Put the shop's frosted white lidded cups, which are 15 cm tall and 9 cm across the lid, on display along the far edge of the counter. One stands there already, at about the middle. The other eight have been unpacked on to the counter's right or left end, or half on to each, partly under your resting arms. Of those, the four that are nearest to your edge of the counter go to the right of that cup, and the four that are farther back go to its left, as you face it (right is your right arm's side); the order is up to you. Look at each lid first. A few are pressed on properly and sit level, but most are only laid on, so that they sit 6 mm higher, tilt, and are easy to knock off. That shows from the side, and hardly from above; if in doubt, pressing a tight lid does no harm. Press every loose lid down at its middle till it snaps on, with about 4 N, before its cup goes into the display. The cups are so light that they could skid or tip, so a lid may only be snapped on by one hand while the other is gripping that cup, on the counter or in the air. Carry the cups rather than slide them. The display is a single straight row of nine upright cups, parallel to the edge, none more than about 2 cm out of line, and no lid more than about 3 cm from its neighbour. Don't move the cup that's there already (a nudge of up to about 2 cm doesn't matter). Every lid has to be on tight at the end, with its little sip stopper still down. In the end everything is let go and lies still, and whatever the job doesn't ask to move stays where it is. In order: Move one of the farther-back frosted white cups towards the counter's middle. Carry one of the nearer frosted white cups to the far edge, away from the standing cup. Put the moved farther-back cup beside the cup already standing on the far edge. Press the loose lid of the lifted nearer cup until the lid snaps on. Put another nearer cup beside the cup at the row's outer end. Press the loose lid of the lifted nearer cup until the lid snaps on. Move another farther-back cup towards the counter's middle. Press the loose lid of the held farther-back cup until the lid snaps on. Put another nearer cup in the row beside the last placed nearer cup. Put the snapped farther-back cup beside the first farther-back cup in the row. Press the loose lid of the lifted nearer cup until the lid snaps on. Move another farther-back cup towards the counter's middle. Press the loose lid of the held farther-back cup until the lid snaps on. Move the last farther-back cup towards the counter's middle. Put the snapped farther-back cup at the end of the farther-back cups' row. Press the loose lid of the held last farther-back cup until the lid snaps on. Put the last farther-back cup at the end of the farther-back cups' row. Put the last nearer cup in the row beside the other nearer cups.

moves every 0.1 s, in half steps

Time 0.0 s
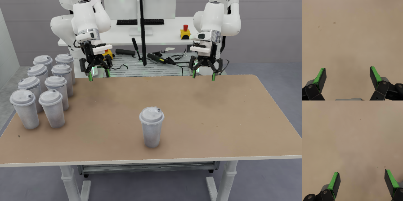C535 R442654500521585451424483437080e388546622 L558656501486587452413512547081e593546628

R504502498502502500500 L494494498
R510504497506504498500 L488488495502502502500
R520508491512510499500 L474474493504504504500
R529512485518514499500 L466462490504508506500
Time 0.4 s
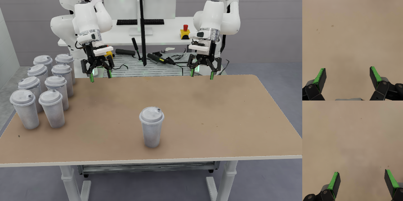C535 R443655500520587454421487440080e389546621 L555653501484587453413510548081e594546628

R537516480524522503500 L452452492505512512500
R537518474528528507500 L446452495507516516500
R532518468525534513500 L440454497505520520500
R526518465523540515500 L442458497503522524500
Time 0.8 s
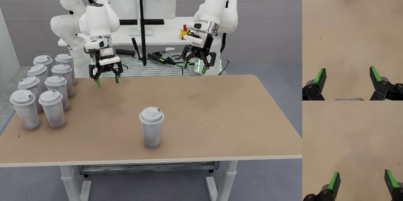C535 R451659495507595470410493458080e396548607 L543642499468585459419498559081e598546628

R512516463517546521500 L450468495497522526500
R504512460515548525500 L460472492495522528500
R494504454505552528500 L471480487489520525500
R488500451500552530500 L477482483485518525500
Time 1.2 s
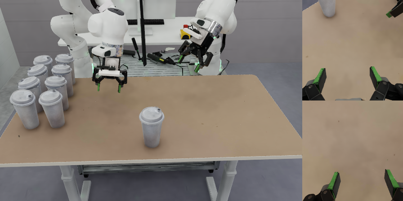C535 R451662487481596480403479492080e402552591 L535637497447575461430488571081e603546624

R482494451490554534500 L487486477481512525500
R478488451486556535500 L493488474479508525500
R477476447476556535500 L498486470475504521500
R475470449470556535500 L498484466471502519500
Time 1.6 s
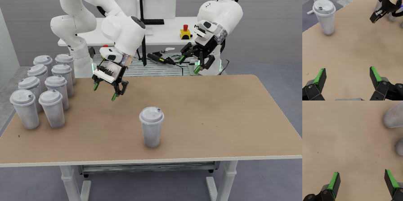C535 R447660479454587483413460530080e409559579 L534635492435561455436488576081e607547620

R474460451462556536500 L494476466471500517500
R476454455456556538500 L494472468471498517500
R482444461448554537500 L489468471475498513500
R484438467444552535500 L489472475480498509500
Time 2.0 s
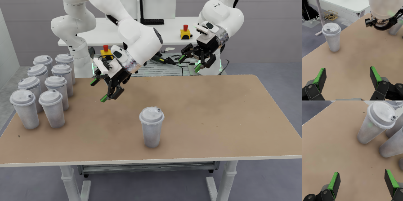C535 R441651470426566483446459574080e421570571 L533629486430544444436496577081e609548616

R491436478442546531500 L489480483488498505500
R495436484442542529500 L493486488492498506500
R498446494451532524500 L496494496
R502456500459524518500 L500498496
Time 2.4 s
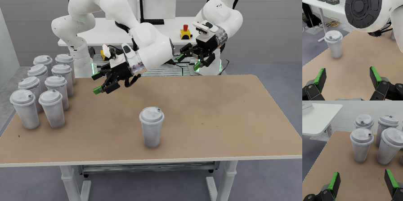C535 R439638467409540486481490598080e432582567 L532626484429537440435499576081e607548616

R502470500473514511500
R502480500484510507500
R500492498492504504500
hold
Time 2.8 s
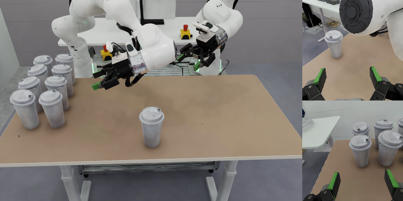C535 R440635467407535488487500599080e435585567 L532626484429537440435499576081e607548616

hold
R500496500
hold
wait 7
L498496498498502500500e496500502
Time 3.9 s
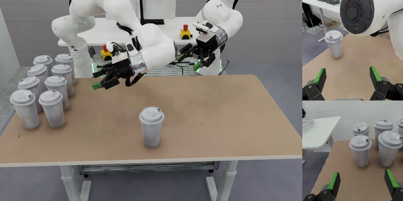C535 R440634467407534487486500599081e435585567 L532626483429537440436500577081e606547615

L494490492494504498500e482496501
L487486483490510497500e462494500
L479492479490516496500e446494493
L477504479492520498500e437498483
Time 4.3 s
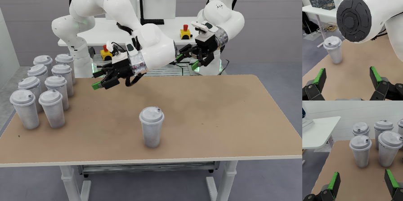C535 R440634467407534487486500599081e435585567 L529624480425534444442506582081e599547614

L475520483496522498500e437502473
L473536489500524500500e442508459
L476550493504524500500e452512450
L480552497508524504500e465516446
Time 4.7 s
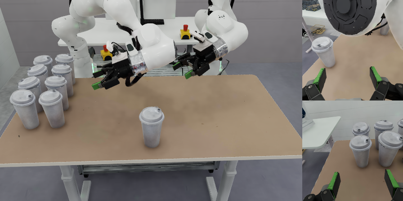C535 R440634467407534487486500599081e435585567 L524632478416534458457506590081e588548606

L486548503510520506500e478516451
L492538506510516506500e490514459
L496522506506510502500e499508478
L498504502e502502494
